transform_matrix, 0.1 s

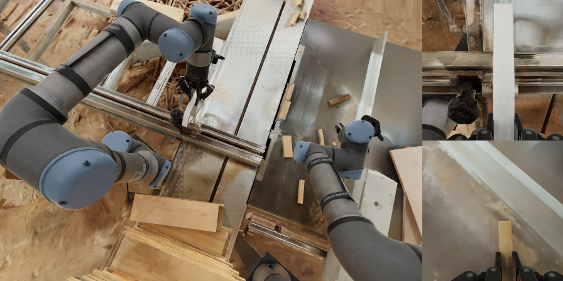R 665 -273 45, 38 -17 -91, -40 -92 0, 14. L 312 280 232, -39 -15 -91, 34 -94 1, 22. Camera 73 -10 996, 21 18 -96, 65 -76 0
right matrix: 0.831 -0.403 0.383 0.665 -0.366 -0.915 -0.168 -0.273 0.418 0.000 -0.908 0.045; gripper: 0.014
left matrix: 0.854 0.341 -0.394 0.312 0.306 -0.940 -0.149 0.280 -0.421 0.006 -0.907 0.232; gripper: 0.022

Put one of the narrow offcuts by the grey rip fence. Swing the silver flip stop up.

right matrix: 0.836 -0.391 0.385 0.667 -0.356 -0.920 -0.164 -0.281 0.419 0.000 -0.908 0.026; gripper: 0.000
left matrix: 0.938 0.339 -0.075 0.271 0.337 -0.941 -0.031 0.267 -0.081 0.004 -0.997 0.242; gripper: 0.000
